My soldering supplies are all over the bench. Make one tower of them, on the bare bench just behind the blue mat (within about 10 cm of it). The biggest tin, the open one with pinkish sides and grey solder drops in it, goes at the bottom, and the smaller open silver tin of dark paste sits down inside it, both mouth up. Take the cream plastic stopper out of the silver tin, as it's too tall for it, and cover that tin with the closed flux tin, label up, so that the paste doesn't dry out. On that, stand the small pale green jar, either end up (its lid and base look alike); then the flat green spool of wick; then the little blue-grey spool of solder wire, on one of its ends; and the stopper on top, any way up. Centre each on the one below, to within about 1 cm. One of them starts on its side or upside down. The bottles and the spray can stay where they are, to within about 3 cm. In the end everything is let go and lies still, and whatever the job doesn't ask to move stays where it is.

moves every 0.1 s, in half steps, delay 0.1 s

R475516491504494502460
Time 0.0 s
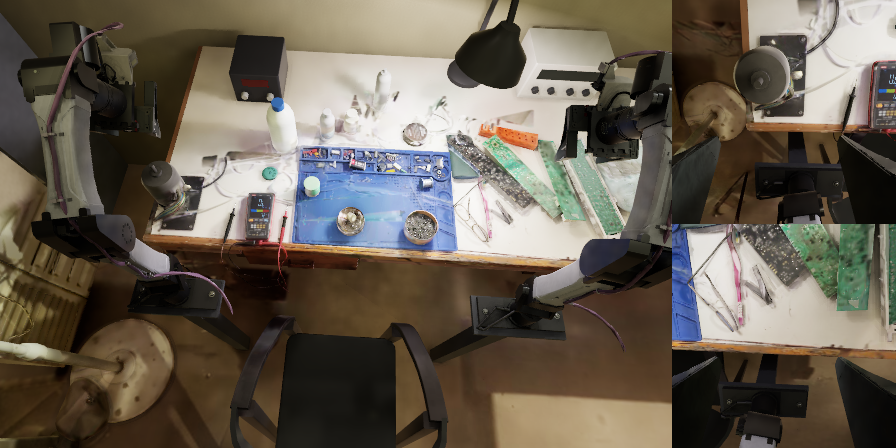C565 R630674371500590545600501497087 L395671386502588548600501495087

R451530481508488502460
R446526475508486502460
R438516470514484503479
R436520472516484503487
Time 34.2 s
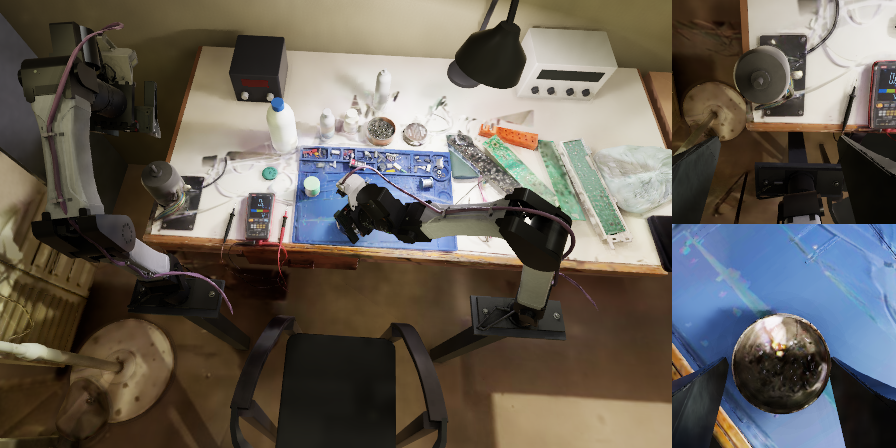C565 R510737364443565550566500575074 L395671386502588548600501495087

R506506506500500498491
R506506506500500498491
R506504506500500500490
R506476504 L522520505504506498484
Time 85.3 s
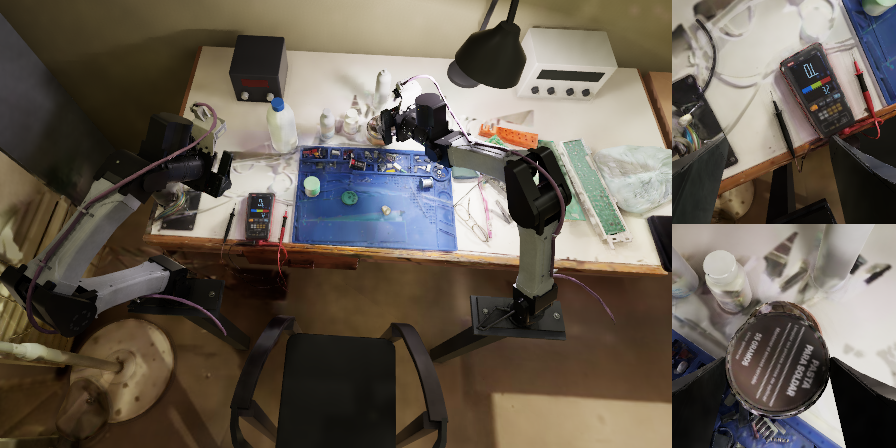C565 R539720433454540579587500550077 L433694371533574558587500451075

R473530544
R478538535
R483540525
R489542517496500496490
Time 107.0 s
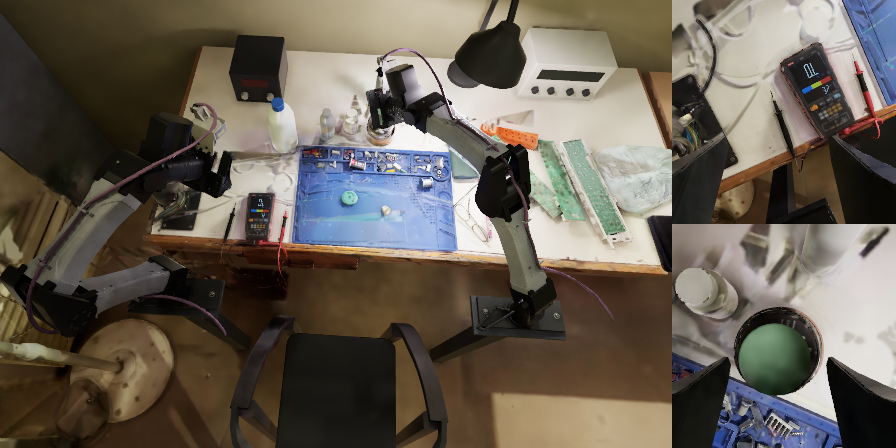C565 R535721439475566571594499533073 L433694371533574558587500451075

R498496502
R498496502
R498496502
R498496502
R498496502
R498496502
R498496502
R498496502
hold
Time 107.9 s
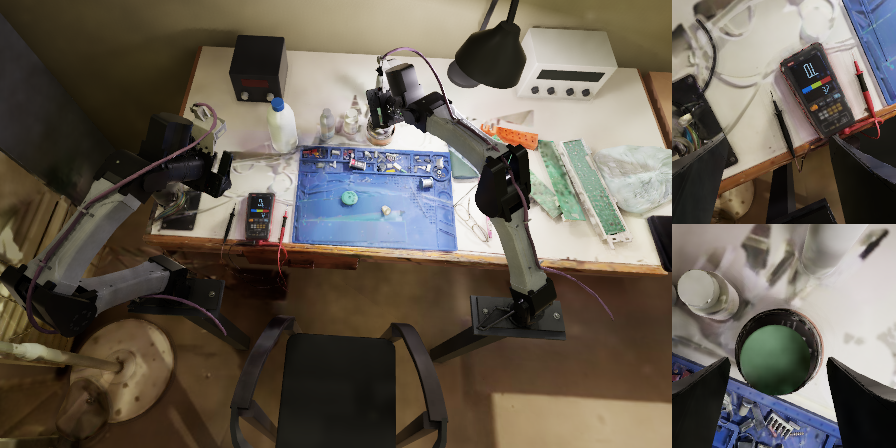C565 R535720440475565571594500534073 L433694371533574558587500451075

hold
hold
R503470478
R507440453500498500500
R502426430
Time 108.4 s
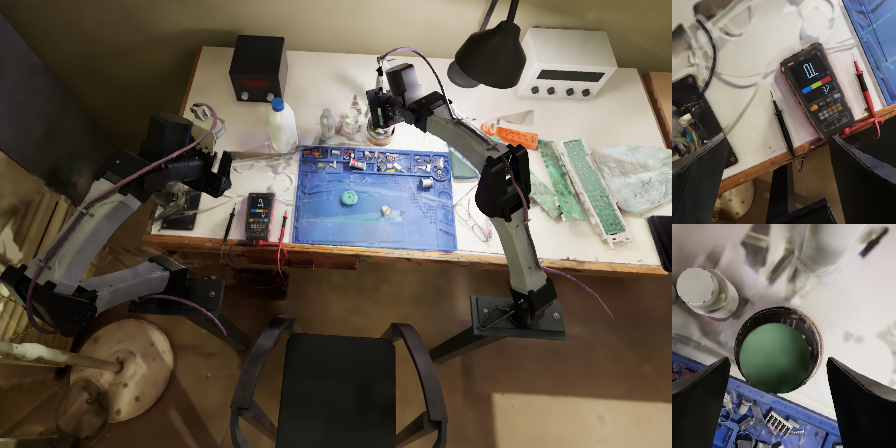C565 R536721438476567570594499534073 L433694371533574558587500451075

R497408416508496506500
R485406415510494507500
R469438414510492507500
R463474414510492505500
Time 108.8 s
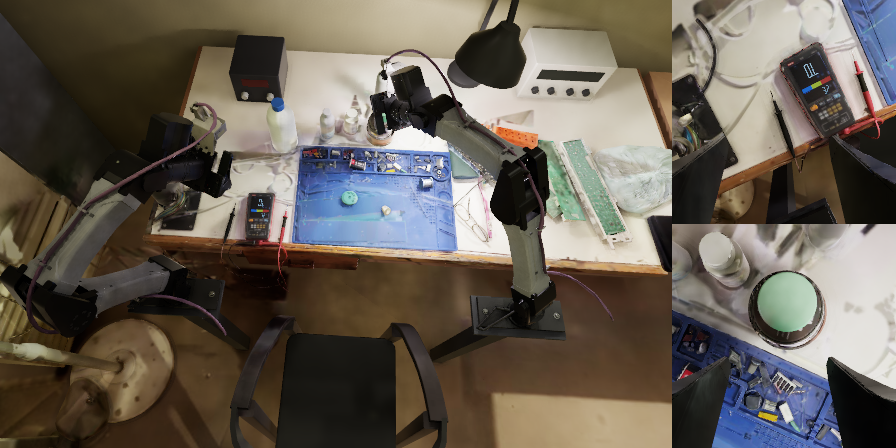C565 R536713428473566570593500537073 L433694371533574558587500451075

R462504410506494504500
R474502431
R476494433506498502500
R474486433510498505500
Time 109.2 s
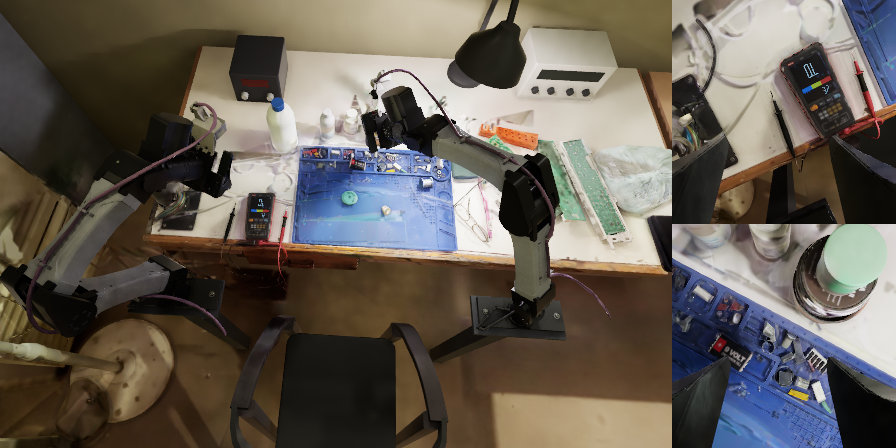C565 R530717417469566568591500542073 L433694371533574558587500451075

R469488420510496505500
R476482435508498506500
R478488435508498506500
R478490433508500506500
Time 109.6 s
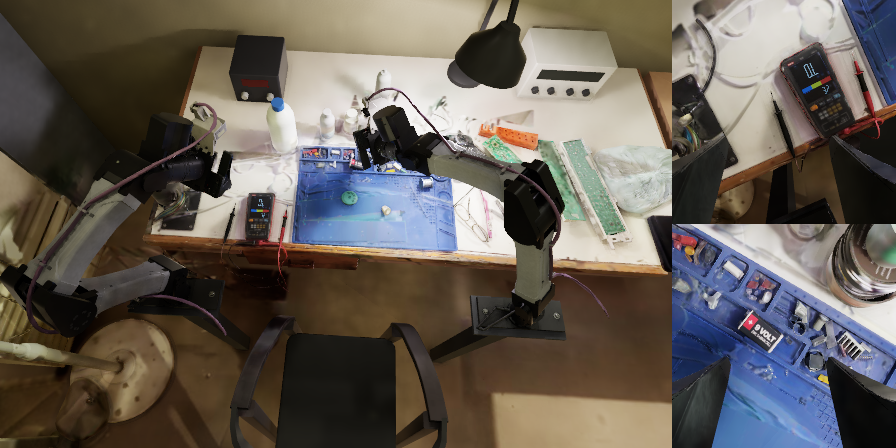C565 R525720407465564568589500546073 L433694371533574558587500451075

R471496418508498504500
R476488433508498506500
R478492435508498506500
R482494439508500506500
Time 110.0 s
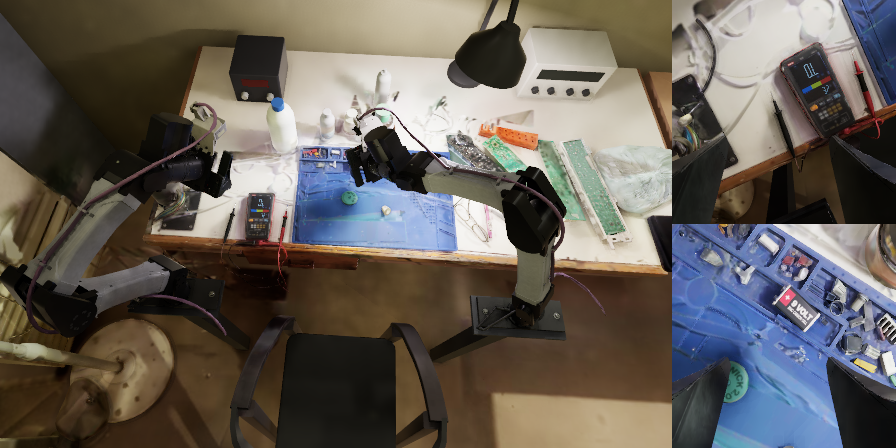C565 R519724397461563568587500550073 L433694371533574558587500451075

R478496431508498506500
R480494437508498506500
R487496455508500506500
R494498470506504506500
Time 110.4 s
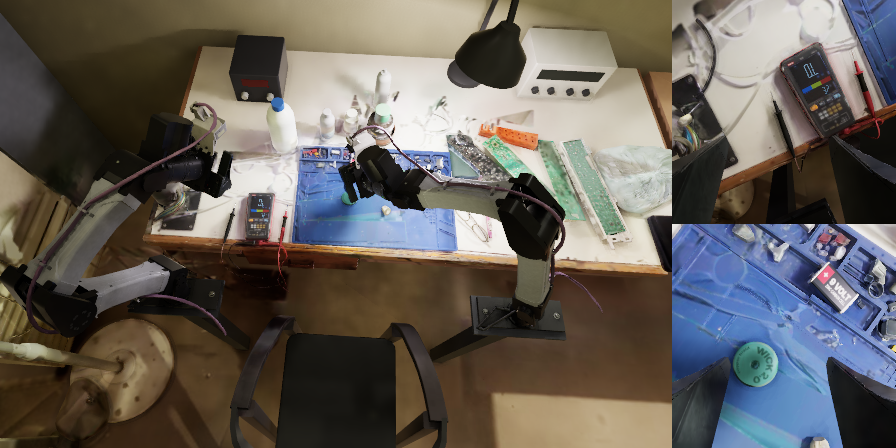C565 R514728388458561567585500553073 L433694371533574558587500451075

R499500476506504504500
R499504476504504504500
R499508478
R501510478
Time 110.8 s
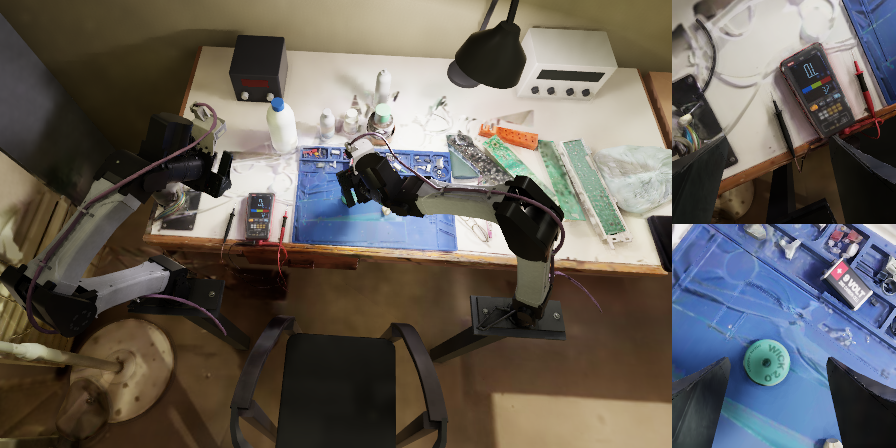C565 R513729386457559568585501553073 L433694371533574558587500451075

R501514480504502500500
R501520478
R501524478
R503524480
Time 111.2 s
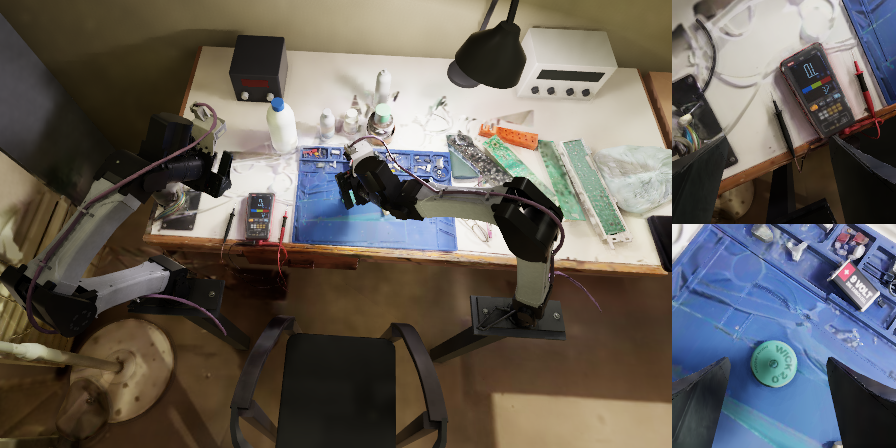C565 R511729385455557569585502553073 L433694371533574558587500451075

R507526482
R509522483
R509518483
R507518484
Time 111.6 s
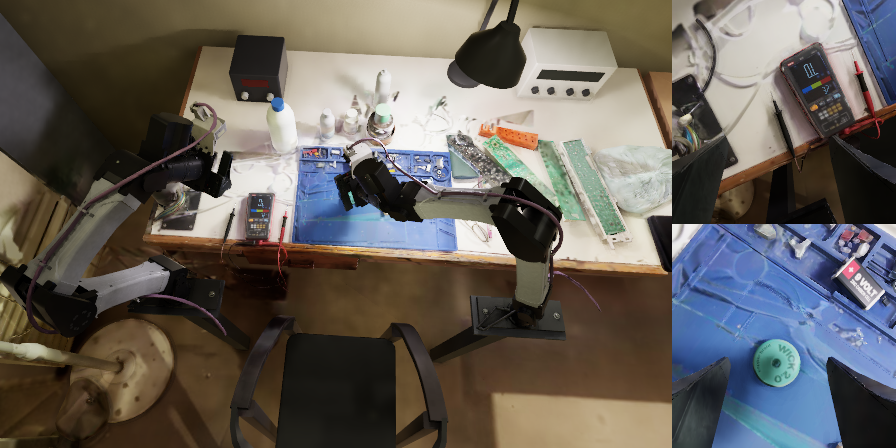C565 R511730385456557569585501553073 L433694371533574558587500451075

R507518484
R507518484
R507518484
R507518484
R507512488
R506504496
R504500500
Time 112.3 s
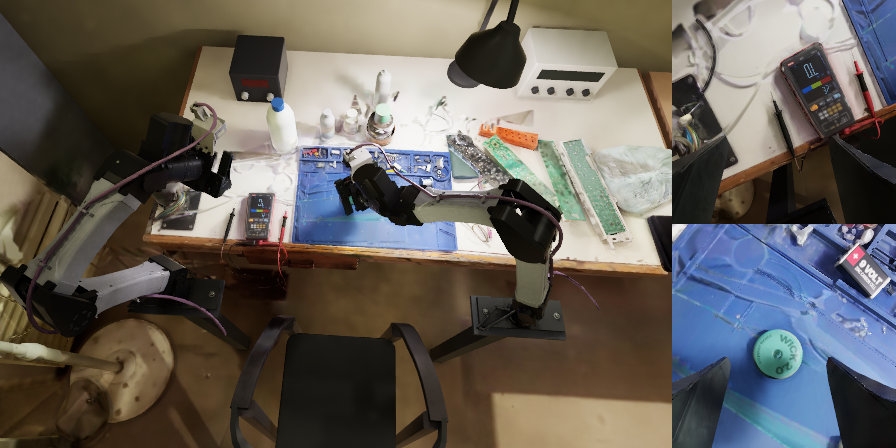C565 R512732383457558569585500553073 L433694371533574558587500451075

hold
hold
R498514500
R494526500
R494536498
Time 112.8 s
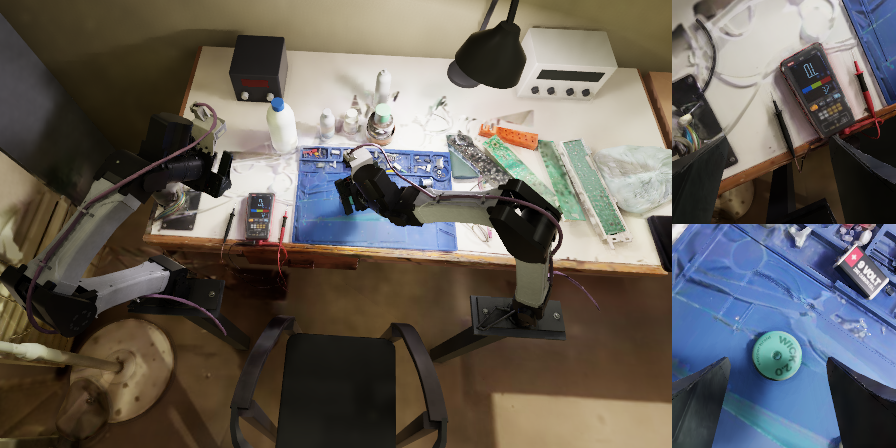C565 R512733383457557570585500552073 L433694371533574558587500451075

R498532496
R500526500
R500518504
R500518506
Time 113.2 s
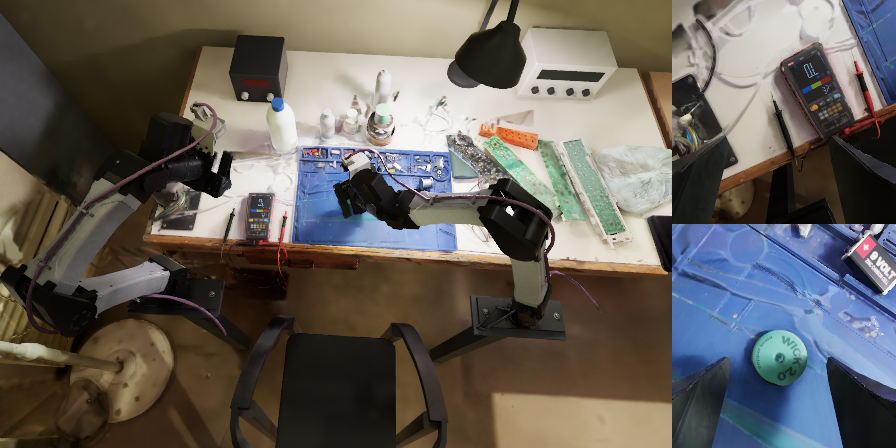C565 R511737383457557570585500552073 L433694371533574558587500451075

R502522506
R504522508
R504520508
R506516508
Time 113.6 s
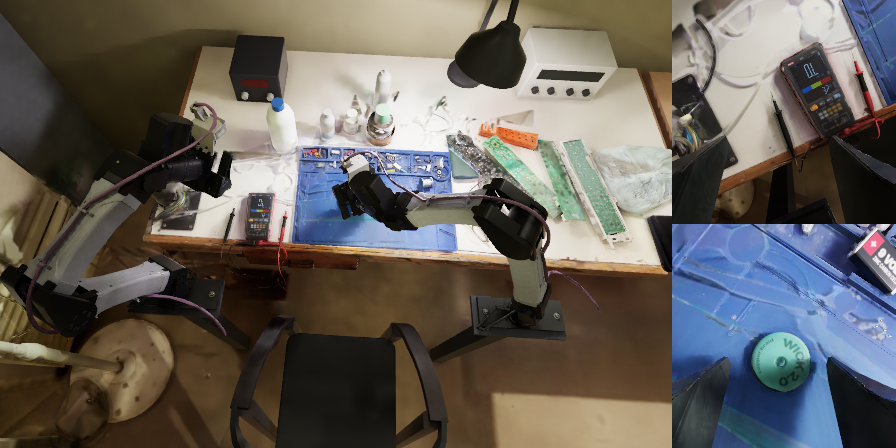C565 R510740384457557570585500552073 L433694371533574558587500451075

R506512508
R506508508
R506506506
R504504506
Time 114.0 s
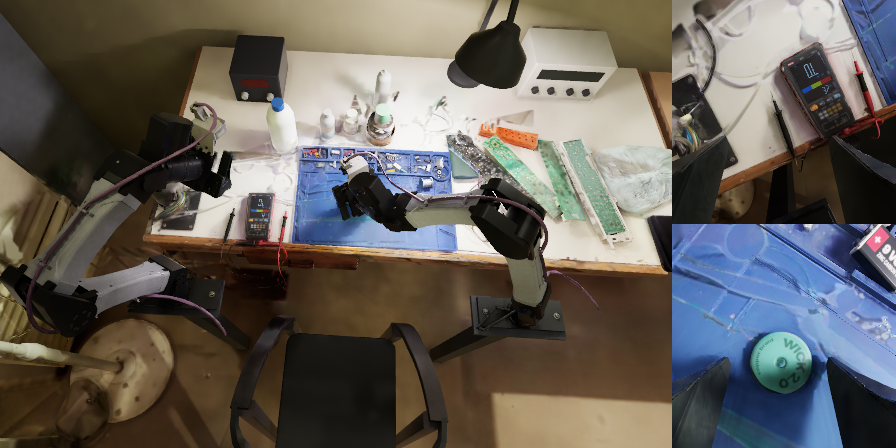C565 R510741384457557570585500552073 L433694371533574558587500451075

R504504506
R506504506
R506504506
R504504506
R504504506
R506504506
R504504506
R506504506
R506504506
R506504506498500500462
R506504506498500500462
R504504506498500500478
R504504504498500500492
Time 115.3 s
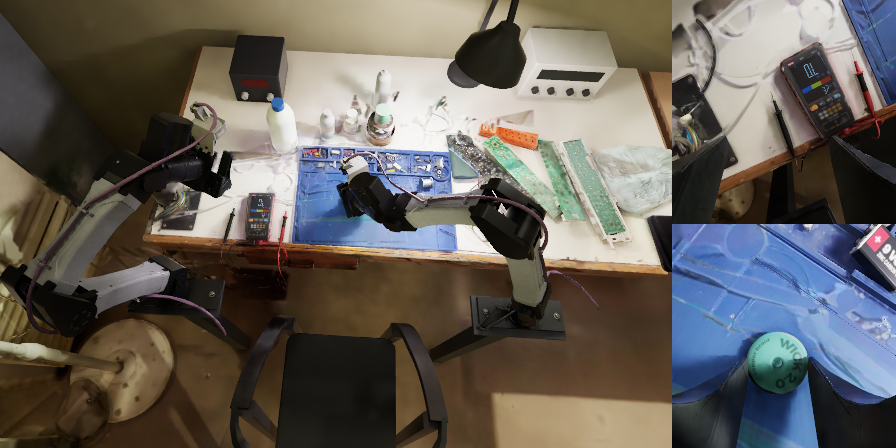C565 R510741384457557570585500552044 L433694371533574558587500451075

R504504504498500500492
R504504504498500500492
R502466502
R500428498500498498490
R506382508500500500490
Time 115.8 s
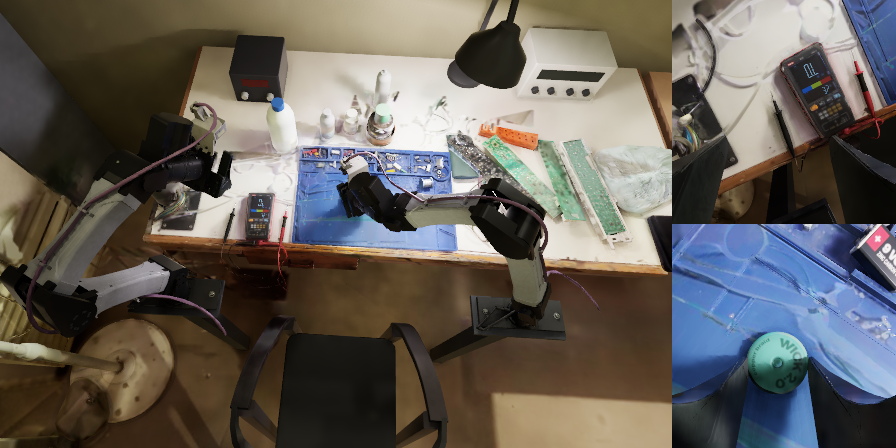C565 R511741383458559569585499552044 L433694371533574558587500451075

R510338527504502508490
R492344533511502517490
R512346559513506521490
R545370575509510513490
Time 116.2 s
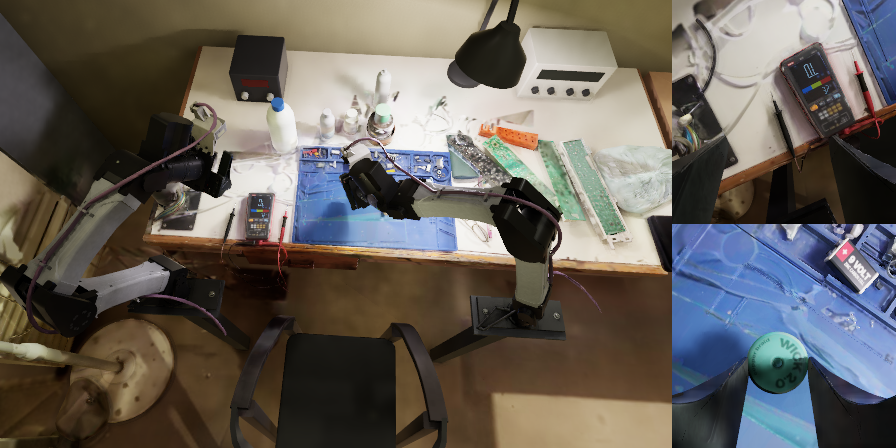C565 R513729384461562568586497551044 L433694371533574558587500451075

R563392582507510510490
R557394583511508511490
R548398569511504511490
R527410546509500511490
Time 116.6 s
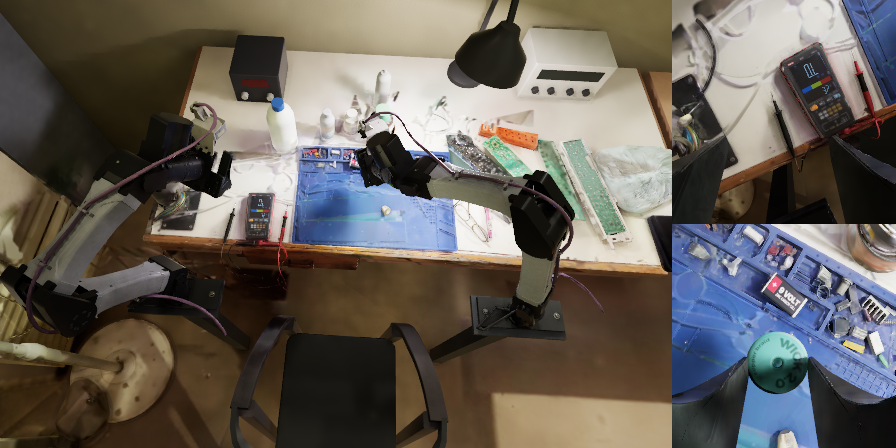C565 R524721396468562571590498543044 L433694371533574558587500451075

R531410548509500511490
R535408552511500509490
R548402563511502509490
R535406552513502509490
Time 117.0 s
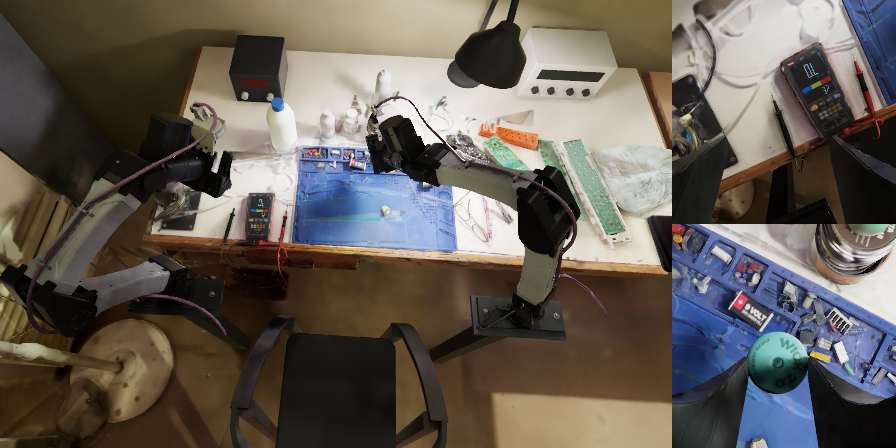C565 R531718404470563572592498540044 L433694371533574558587500451075

R531406554513500509490
R533410556511500509490
R536410562511502509490
R533424556508502508490
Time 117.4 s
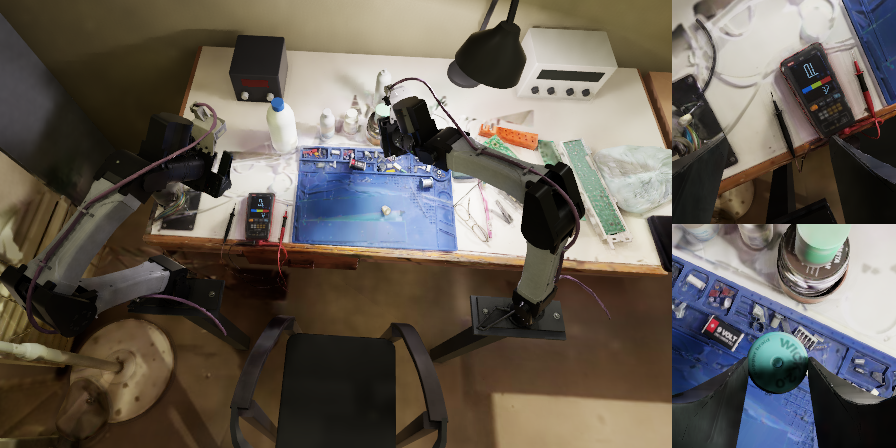C565 R538711412472561574593499536044 L433694371533574558587500451075

R515446549508500506490
R501464544506496504490
R494480540
R498484536
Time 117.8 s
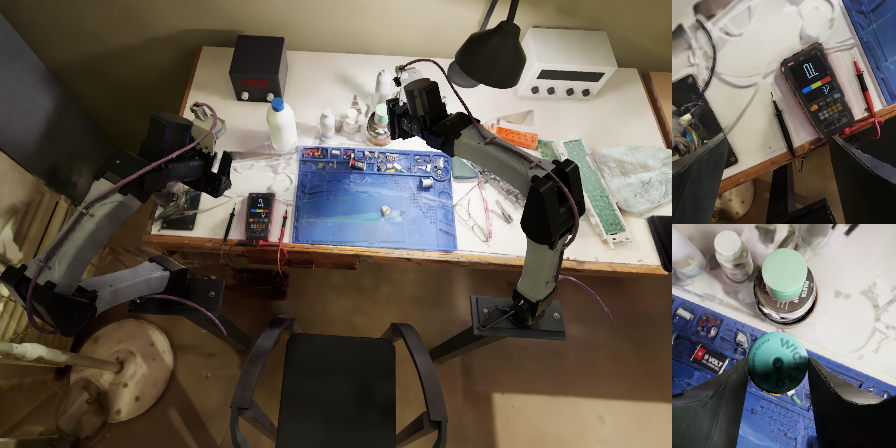C565 R541705420474558577595500533044 L433694371533574558587500451075

R500478532
R500472530504496502490
R500472530
R500474528
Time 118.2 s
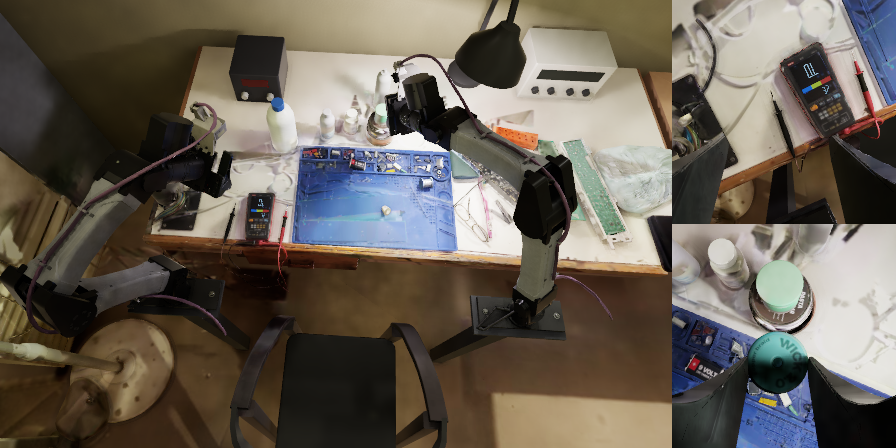C565 R541706424474558577595499533044 L433694371533574558587500451075

R500478528502498502490
R499478522
R501476516
R503476512
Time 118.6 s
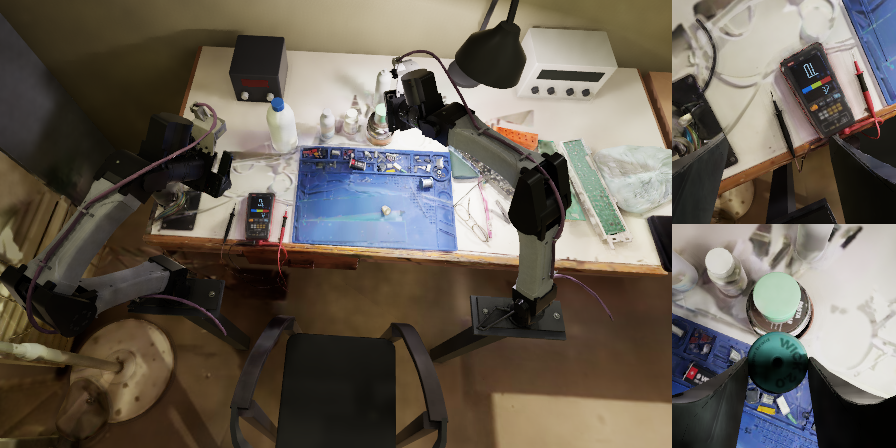C565 R540706426474559577595499532044 L433694371533574558587500451075

R501474512
R501474512
R503474512
R503476512
R503478510
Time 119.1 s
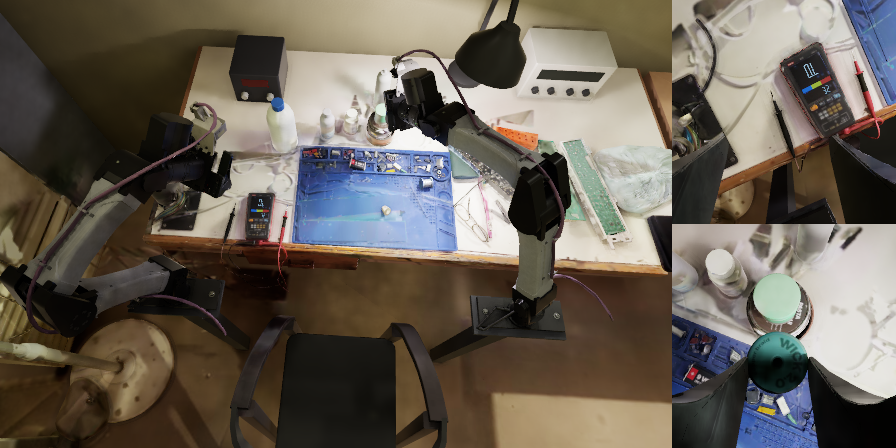C565 R540706426474558577595499532044 L433694371533574558587500451075

R503478510
R503478510
R503478510
R503478510
R501480510
R498486506
R498492502
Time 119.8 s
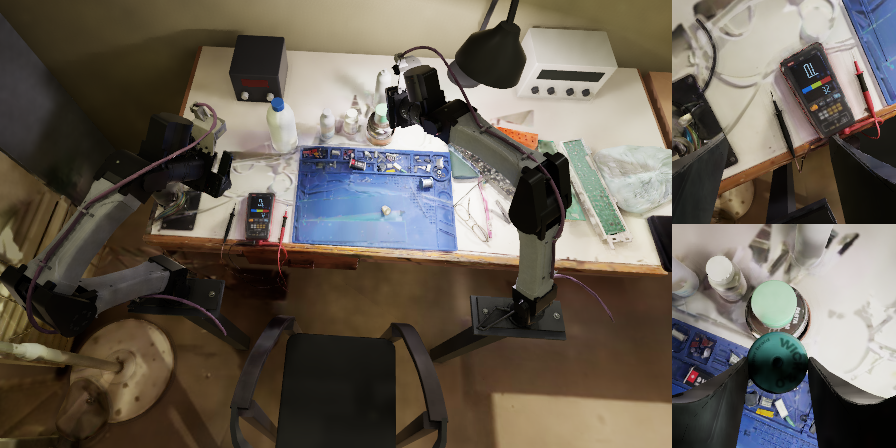C565 R541704427473558577595500532044 L433694371533574558587500451075

R498494502
R500496502
R500496502
R500496502
R500496502
R500496502
R500496502
R500496502
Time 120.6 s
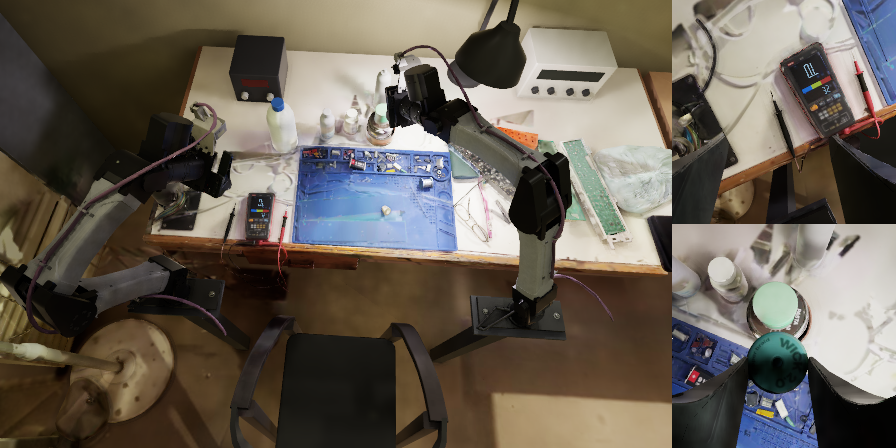C565 R541704427473557577594500533044 L433694371533574558587500451075

R500496500
hold
hold
R493506516
R486514533502500502490
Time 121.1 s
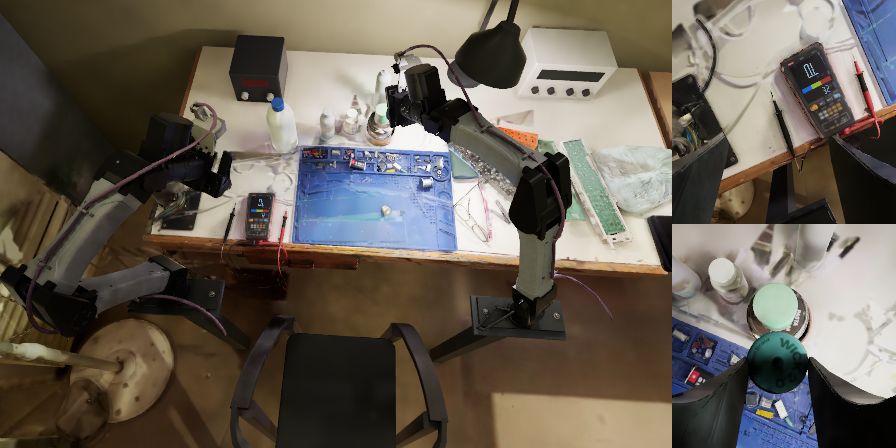C565 R540703428472557577594500534044 L433694371533574558587500451075

R481524543
R481530545
R486516533
R488510527504500502490
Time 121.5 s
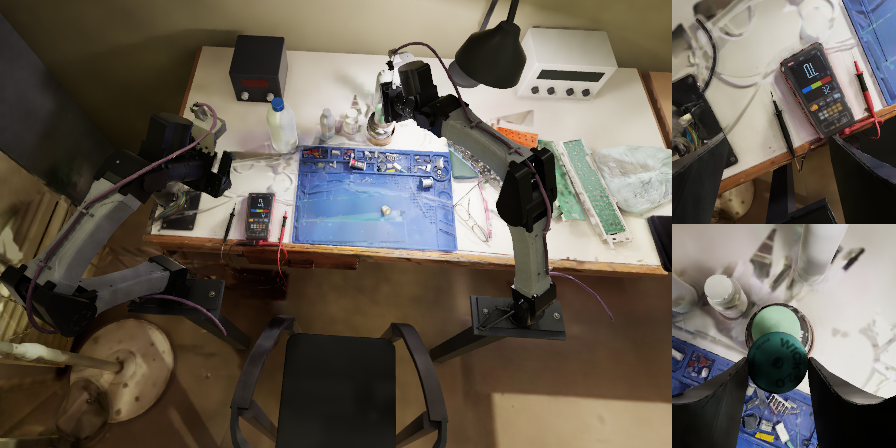C565 R538707434472557577594500533044 L433694371533574558587500451075

R487504525
R486508529
R489508523
R497514512
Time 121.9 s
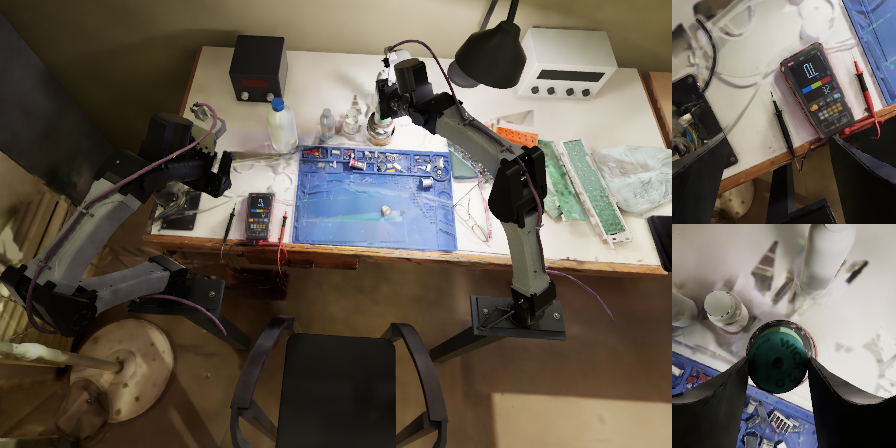C565 R535709439472556578594500533044 L433694371533574558587500451075

R500516504
R498518502498500500490
R498520502
R500526500496500498490
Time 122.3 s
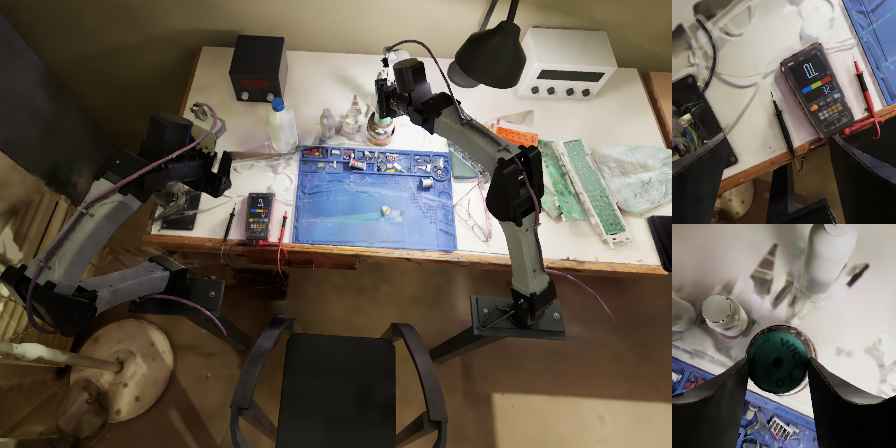C565 R535710440472555578594500533044 L433694371533574558587500451075

R500526502
R500520500
R500516500
R500514500
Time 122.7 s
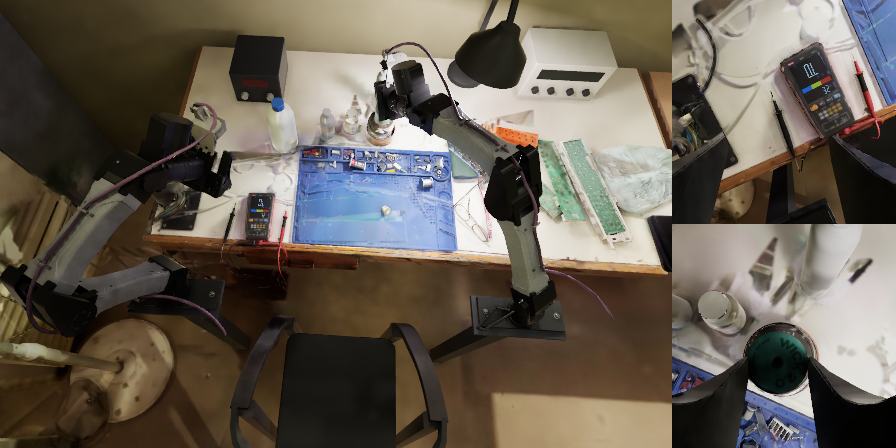C565 R535712440472557578594500534044 L433694371533574558587500451075

R500514500
R500514500
R500514500
R502516498
R502516498
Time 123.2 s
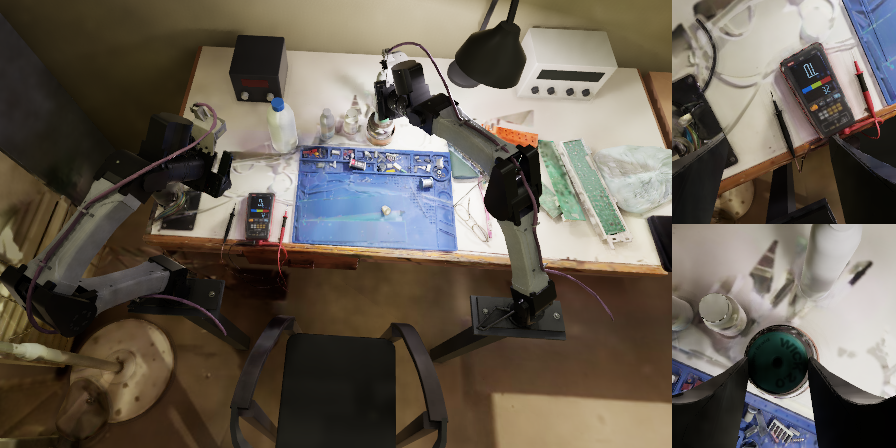C565 R535712440472556578594500534044 L433694371533574558587500451075

R502516496
R502514496
R502514496
R502514496
R502514496
R502514496
R502504496496500498532
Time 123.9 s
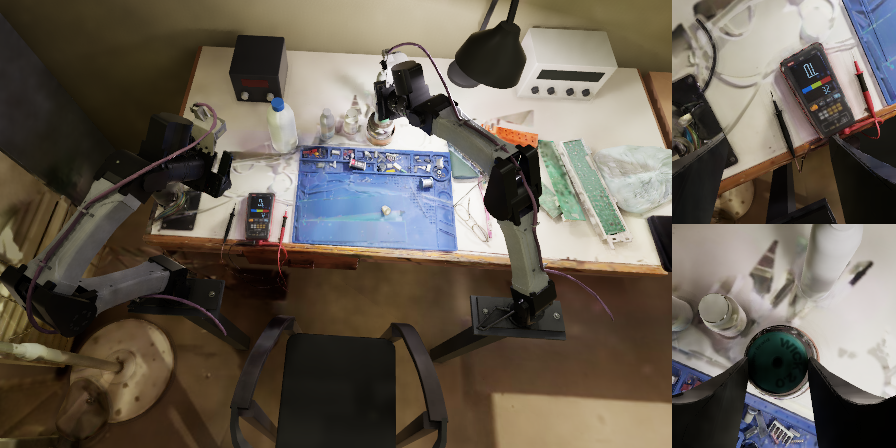C565 R535712440472556578594500534044 L433694371533574558587500451075

R502494496496500498532
R502492498498500498522
R498482504
R496476504
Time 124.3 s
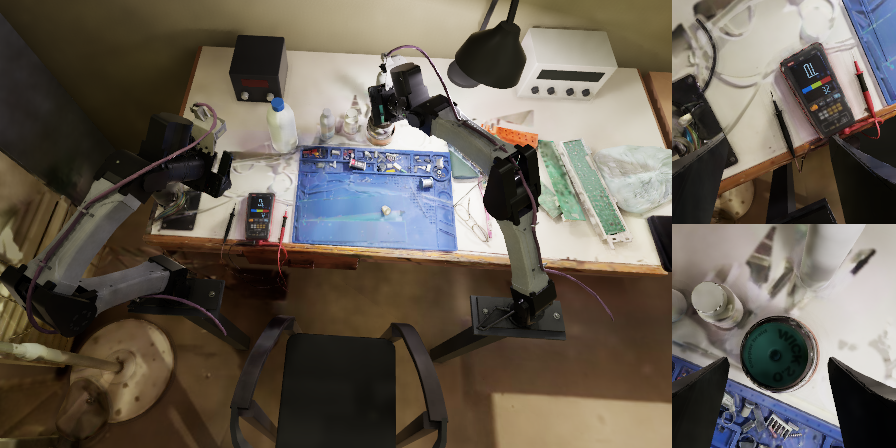C565 R536715439473559576594500534075 L433694371533574558587500451075

R496474506
R496474506
R496474506
R498476504
R496478504
R498478504
R498478504
R498478504
R498478504
R498478504
R498478504
R498478504
R498478504
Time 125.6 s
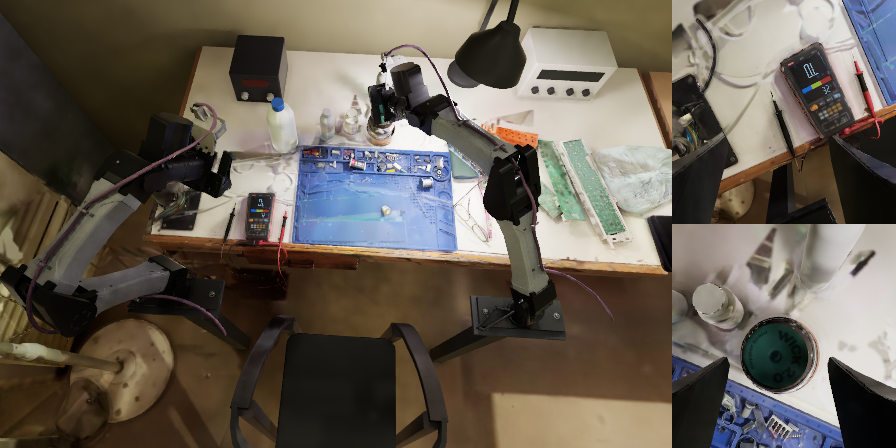C565 R535714439473558576594500534075 L433694371533574558587500451075

R498482502
R500490500
R500494500
R500494500
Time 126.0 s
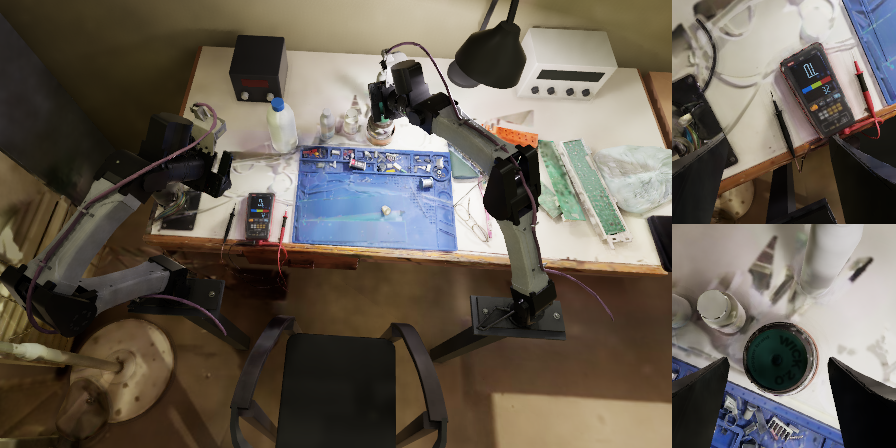C565 R535712440473557577594500534075 L433694371533574558587500451075

R500496500
R500496500
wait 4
R503466476
R507436453
R518416431500492496479
